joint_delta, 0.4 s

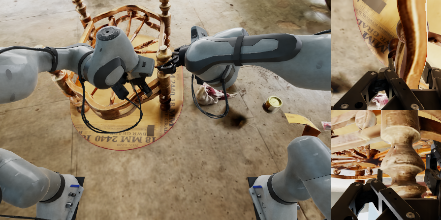R joints 101 -9 -50 -131 56 174 -67, 445 10 365, 35 71 -61, -90 44 0, 64. L joints -26 -10 -19 -135 -9 139 16, 376 87 261, 13 -20 -97, 80 60 -1, 42. Camera -108 -8 906, 51 1 -86, 1 -100 -1

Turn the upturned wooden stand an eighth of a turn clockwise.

R483503516502506496496447 L504497499497505502497458
